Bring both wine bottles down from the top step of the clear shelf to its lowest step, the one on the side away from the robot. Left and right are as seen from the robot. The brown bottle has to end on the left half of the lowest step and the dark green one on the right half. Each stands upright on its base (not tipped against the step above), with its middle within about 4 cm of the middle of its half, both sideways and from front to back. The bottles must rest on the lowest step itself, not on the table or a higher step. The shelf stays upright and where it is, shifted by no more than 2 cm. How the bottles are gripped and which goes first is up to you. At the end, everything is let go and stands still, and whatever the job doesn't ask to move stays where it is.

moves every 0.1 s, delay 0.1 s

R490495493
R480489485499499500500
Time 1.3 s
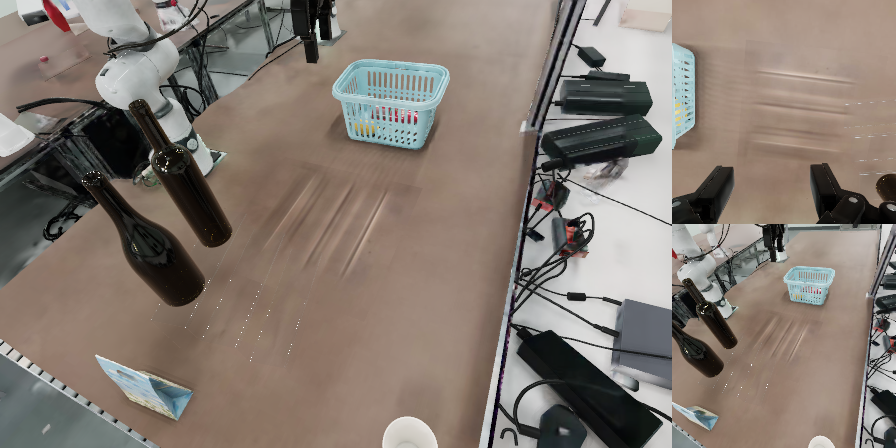C549 R485577427497600504471503404063e380519472

R469484477
R459479473499498499500
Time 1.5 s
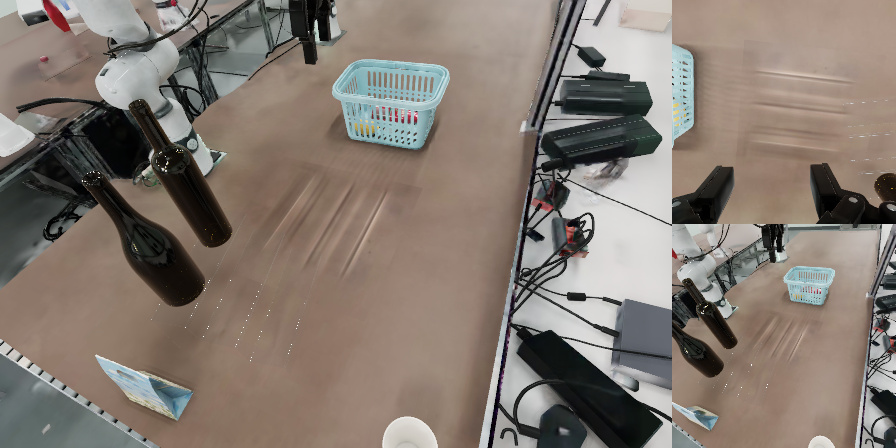C549 R483577424497600504470503405063e379519472

R453476472499497499500
R462481481498498499500
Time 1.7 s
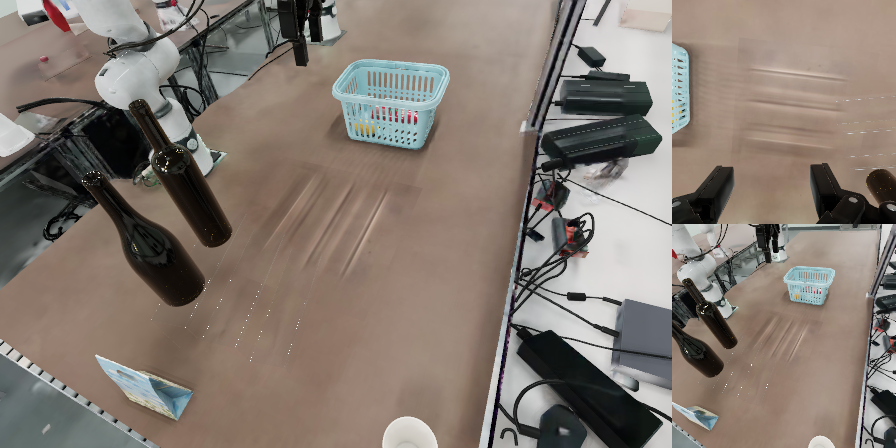C549 R478574419498600505471504404063e377519471

R461484482498498500500
R460487482498497501500
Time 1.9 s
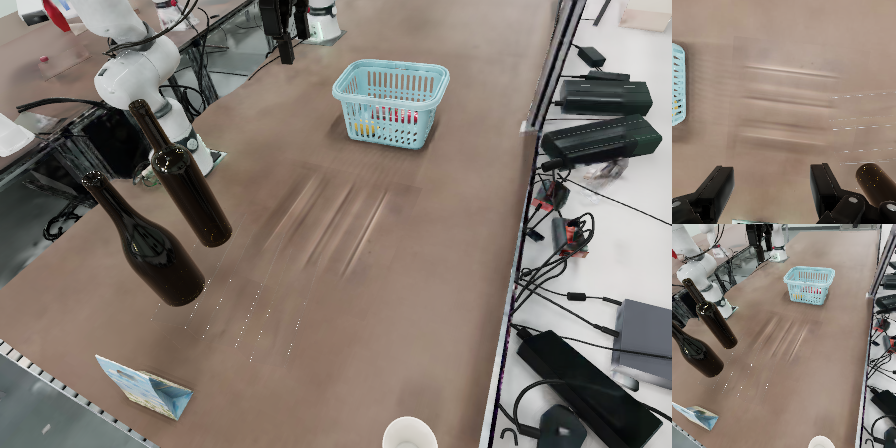C549 R474571416499600504471504404063e374518472

R455488478498497501500
R463491483498497501500
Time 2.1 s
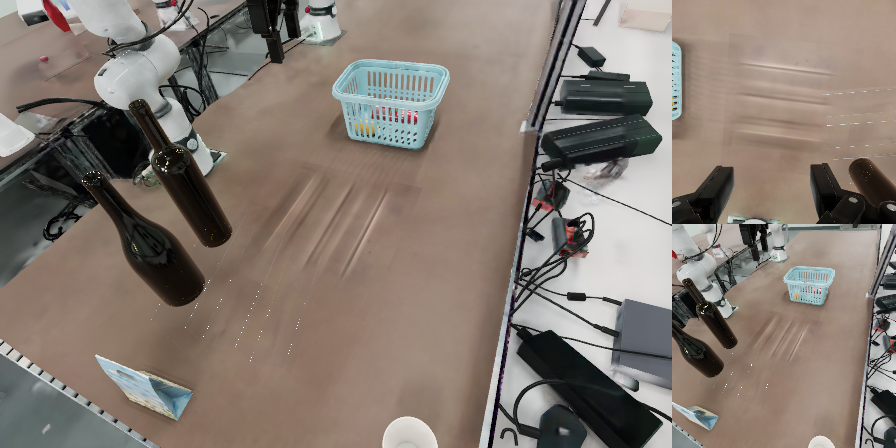C549 R470569412498600504472503404063e372518472

R460490483498498500500
R458490482498497500500
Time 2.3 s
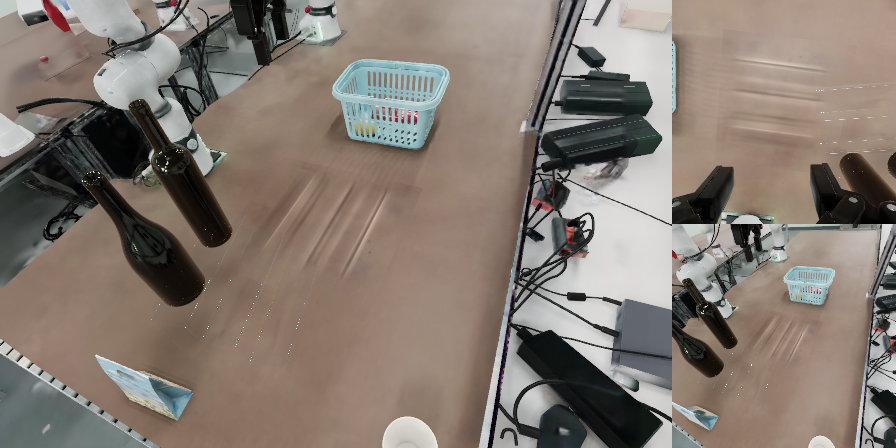C549 R466568409499600504472503404063e370518472

R453488479498497500500
R461491485499497500500
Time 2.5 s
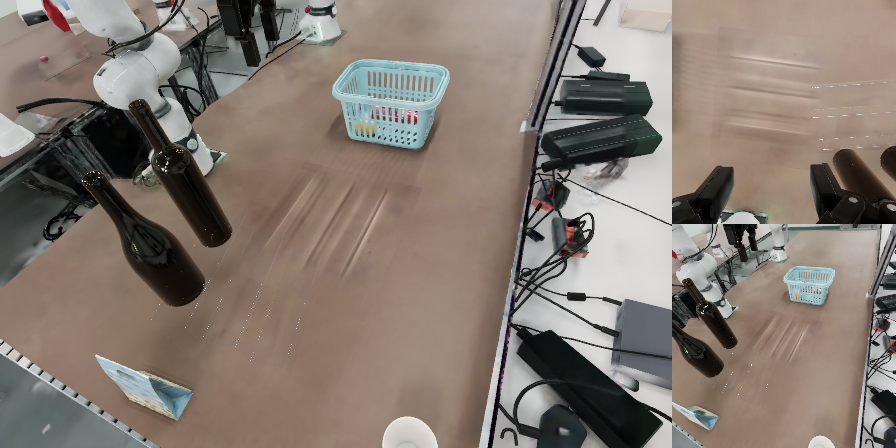C549 R461566405499600503473503404063e368517472

R460491484
R459491483498497501500
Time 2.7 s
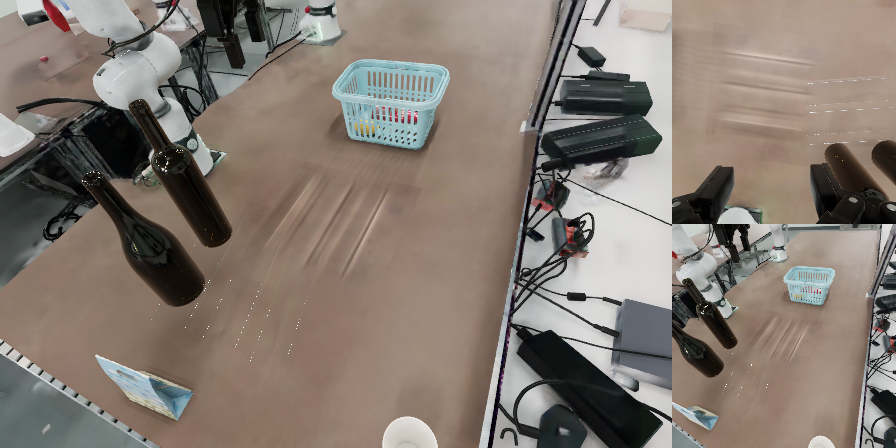C549 R456565402499600503473503404063e367517472

R455491479498497501500
R463493485498498501500
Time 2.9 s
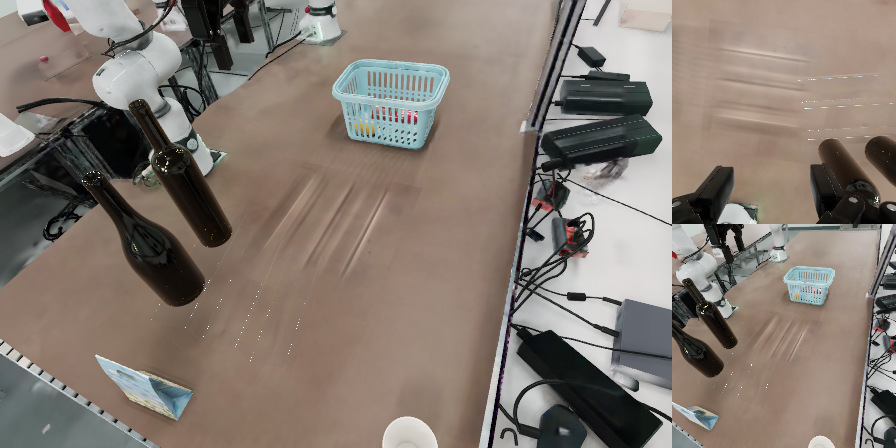C549 R452564399499600503474502404063e365517472

R462493484
R459493483498497500500
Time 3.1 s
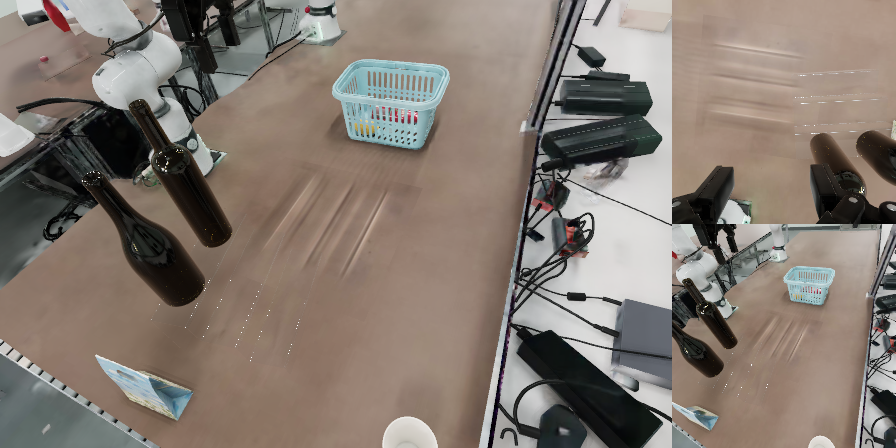C549 R447563396499600502473502404063e364517472

R455493479498497500500
R462494485499497500500
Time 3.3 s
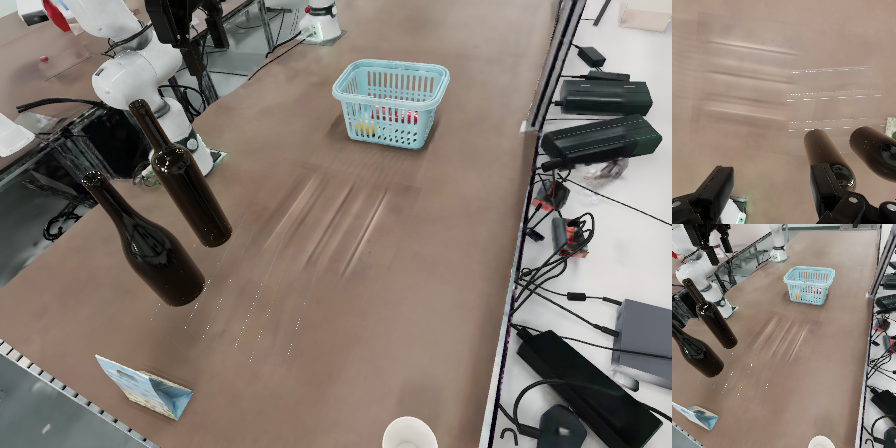C549 R443562392499600502474501403063e362517472

R461495485
R460495484499497500500
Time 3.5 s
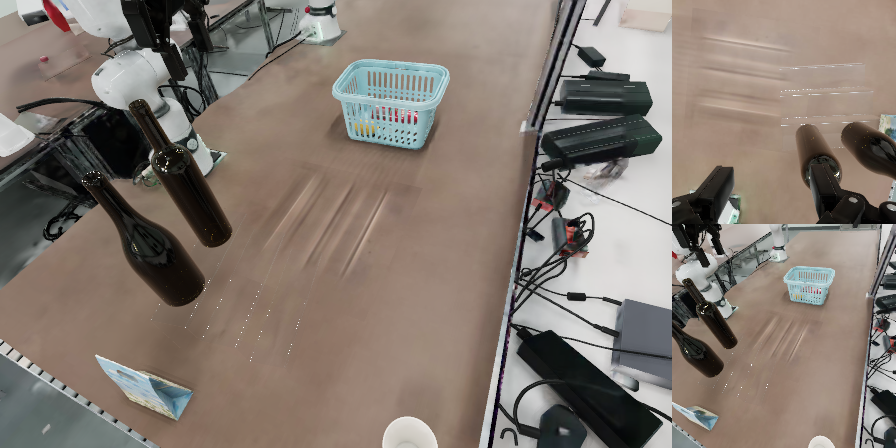C549 R438561388500600502474502403063e361517472

R458495482498497501500
R464496486498497501500
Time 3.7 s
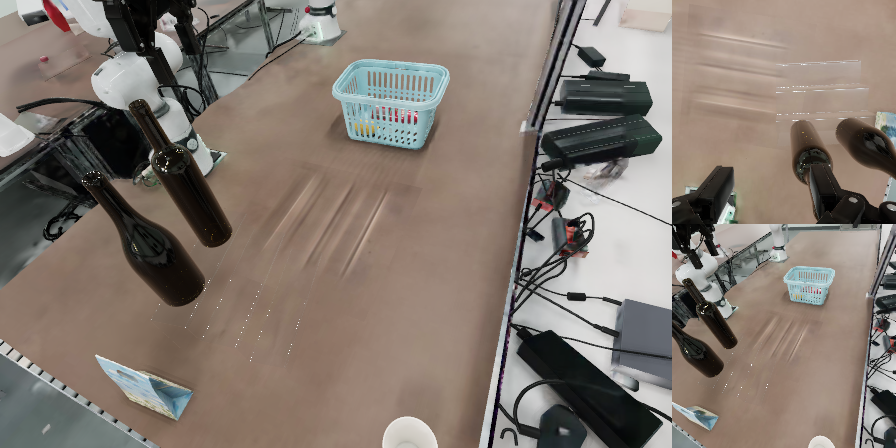C549 R433561385500600502475501403063e360517472

R467496489
R471497491
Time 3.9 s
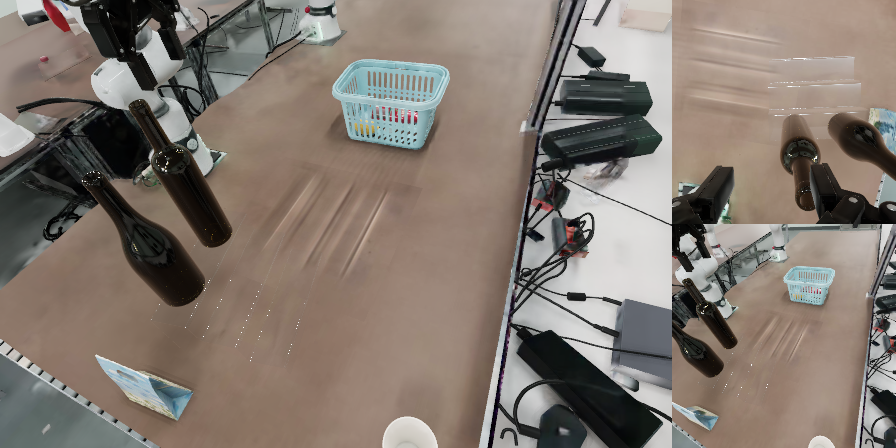C549 R429560382500600501475501403063e359517472

R473498492
R475498493
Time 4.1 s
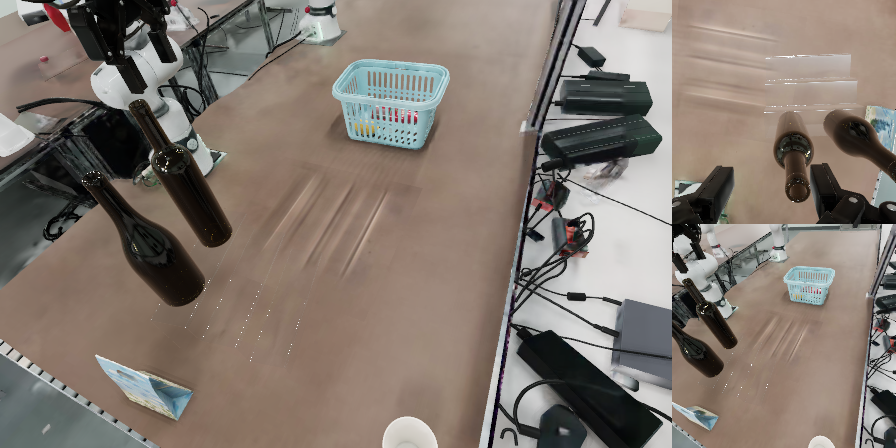C549 R426560380500600501476501403063e359517472

R477498495
R480497496
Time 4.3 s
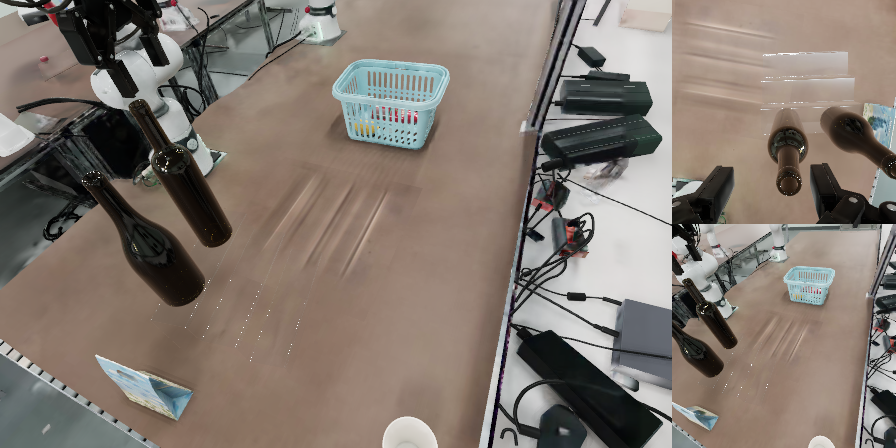C549 R424560379500600501476501403063e359517472

R482497497
R483497498
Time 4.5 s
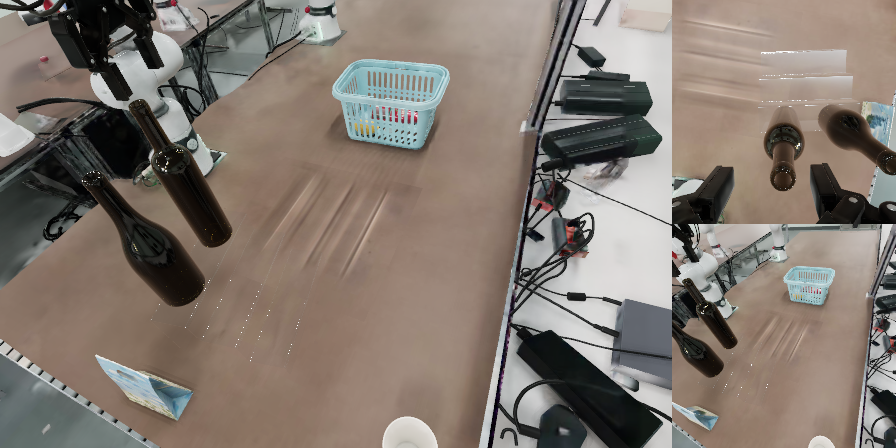C549 R423560378500600501476501403063e358517472

R483497497
R483496497498498500500
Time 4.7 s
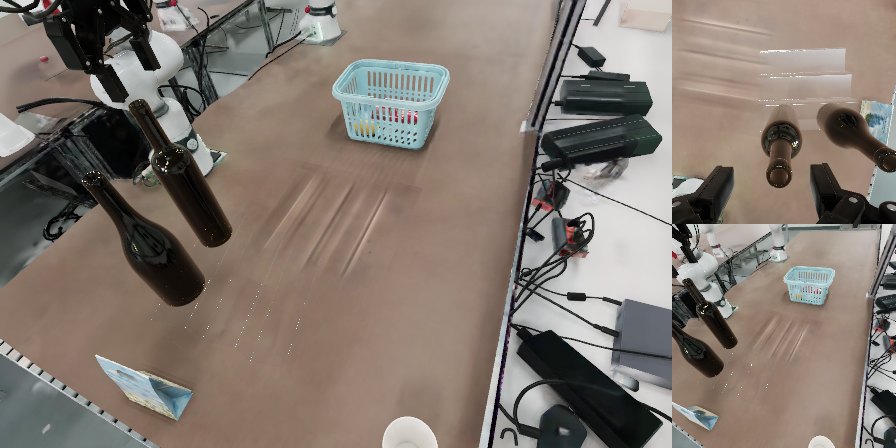C549 R421561377500600501476501403063e358517471

R485496498
R488496500
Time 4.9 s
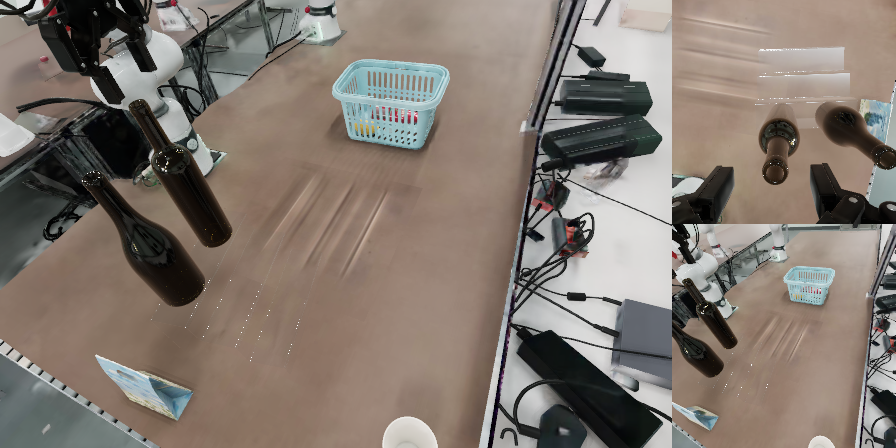C549 R420561376500600501476501403063e358517471

R490496501
R491497502
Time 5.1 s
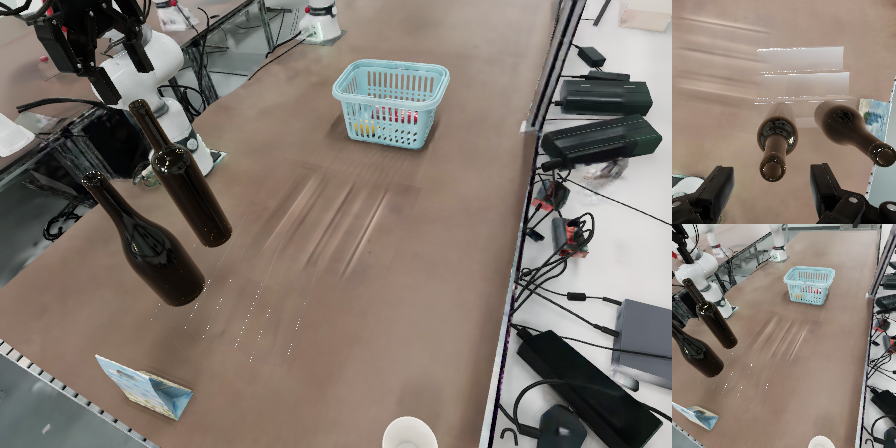C549 R420560376500600501476501403063e358517471

R492497502
R492497502
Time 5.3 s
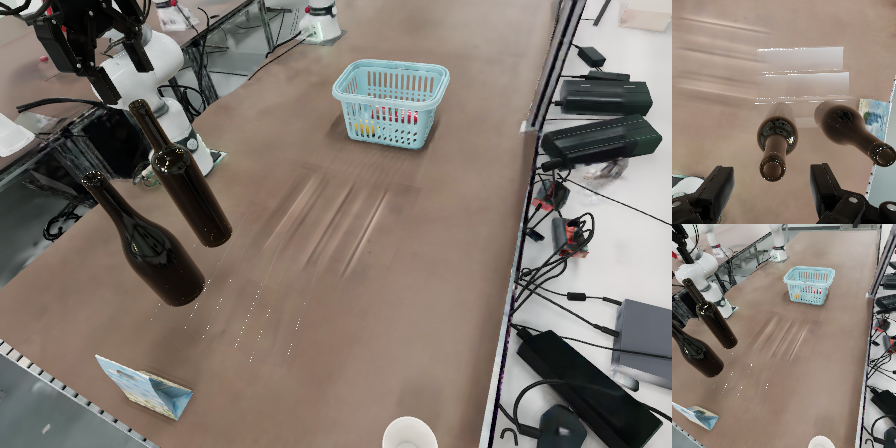C549 R419560376500600501476501403063e358517472

R493497503
R495499503
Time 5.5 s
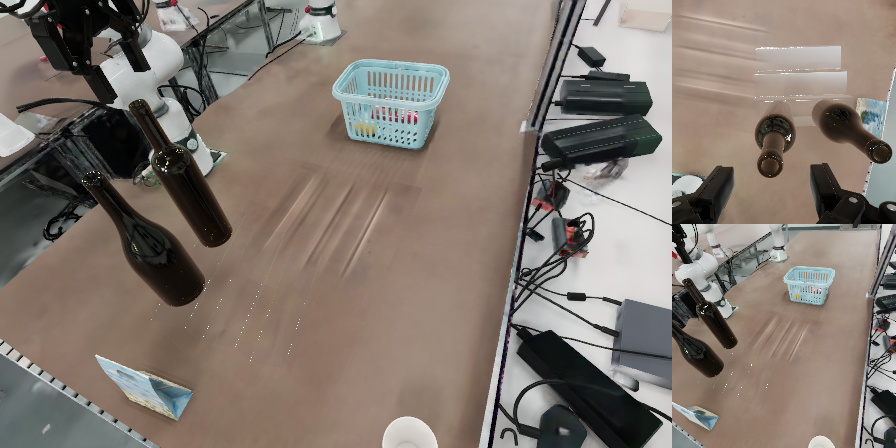C549 R418559376500600500477500403063e357517472

R498501503
R501502502
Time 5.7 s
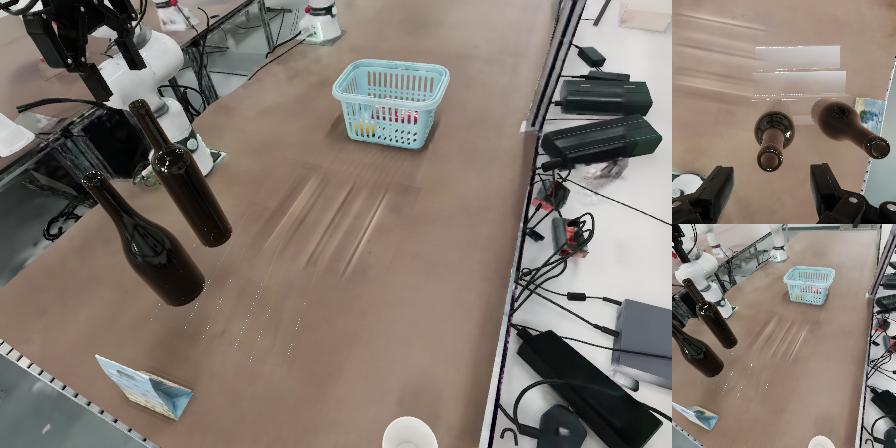C549 R417559376500600500477500403063e356517473

R503502501
R504501499
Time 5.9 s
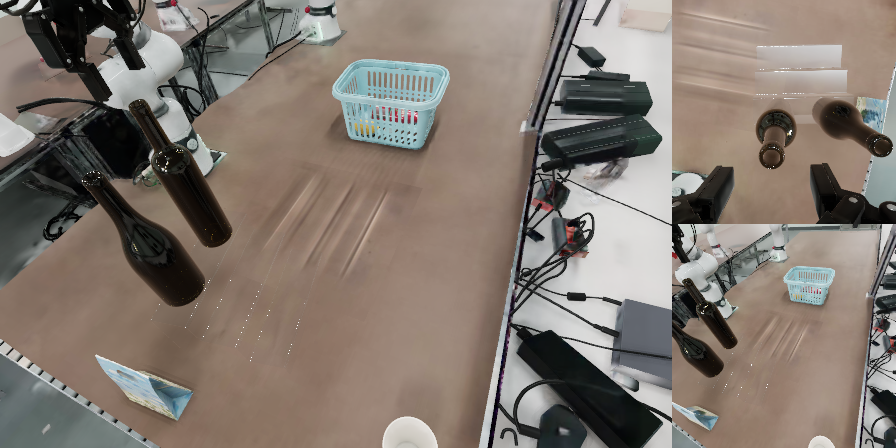C549 R417560377500600500477500403063e355517473

R503500499
R502499499
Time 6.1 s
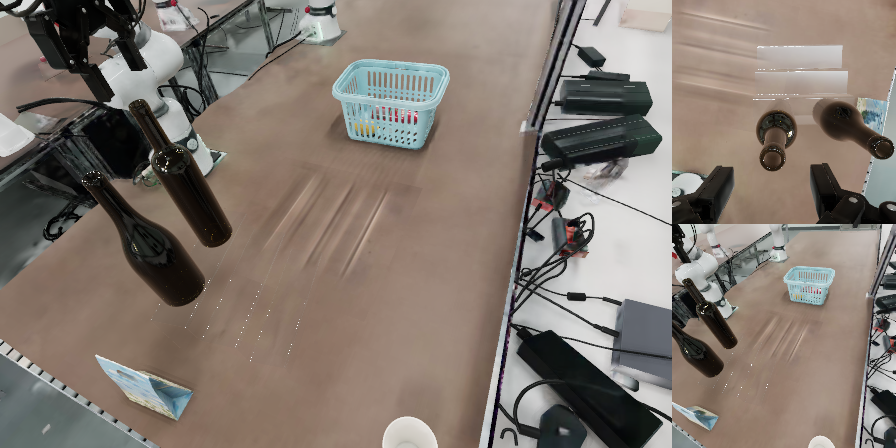C549 R418560377500600500478500402063e355517473

hold
hold
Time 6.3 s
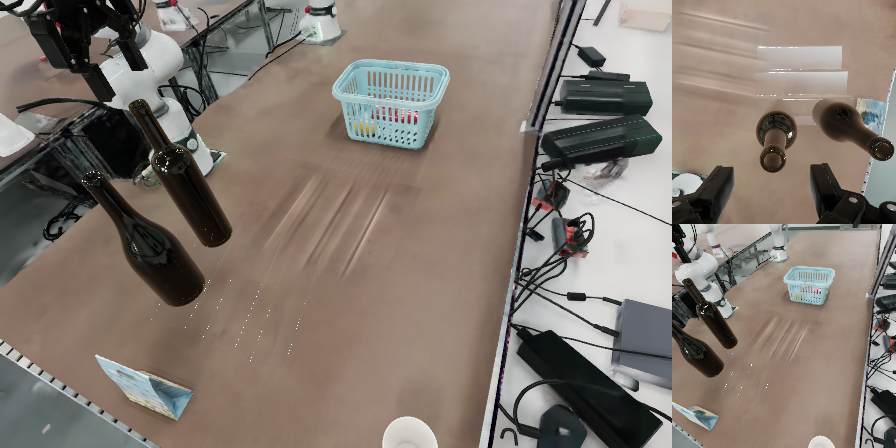C549 R418560377500600500478500402063e355517473

hold
R498513501
R495527503
R495540504
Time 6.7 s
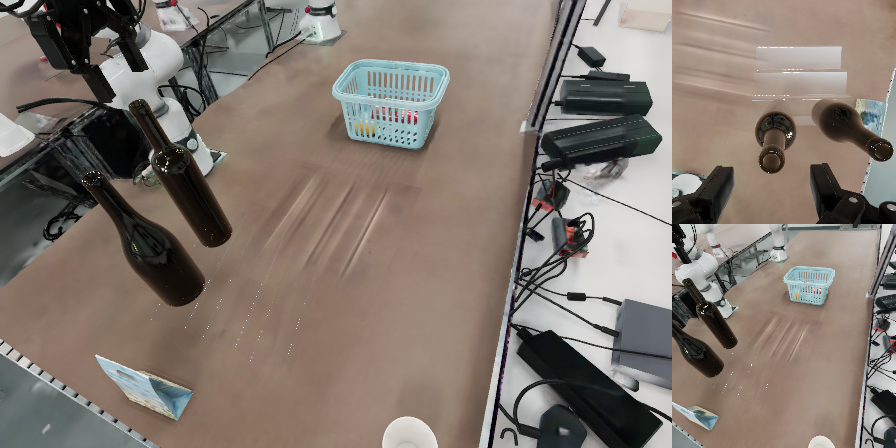C549 R418562376500600499478499402063e355517473

R496545506
R496536507
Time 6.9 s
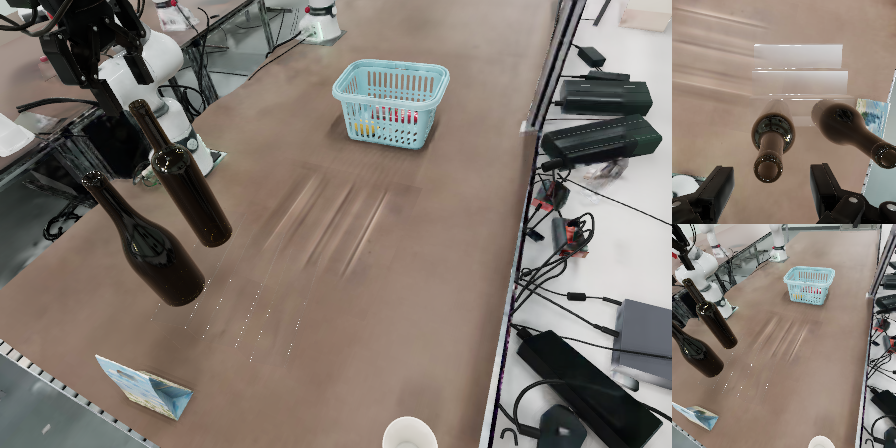C549 R418568376499600499479499402063e353517474

R496530506
R496524505
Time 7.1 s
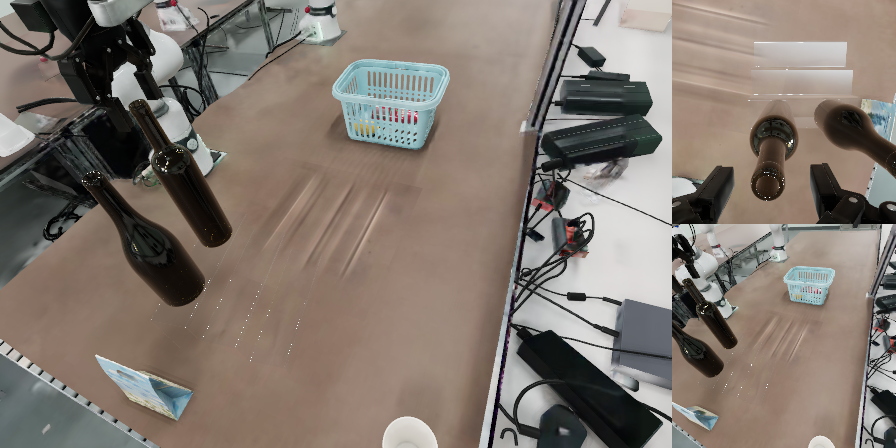C549 R418574377499600500479499402063e352517475

R496516503
R495509503
